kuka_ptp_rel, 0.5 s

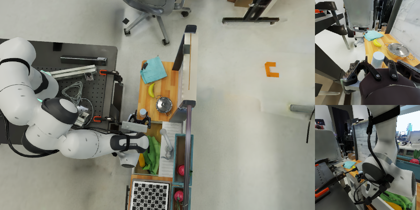R joints -47 72 20 -94 38 121 27, 503 -40 48, 6 89 -45, 100 -7 0, 63. Camera 620 -272 1318, -2 22 -98, 99 10 0

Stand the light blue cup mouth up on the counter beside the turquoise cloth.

PTP_REL {A1 0.29, A2 -0.08, A3 -0.19, A4 0.07, A5 0.19, A6 -0.13, A7 -0.04}
GRIP(1.7)
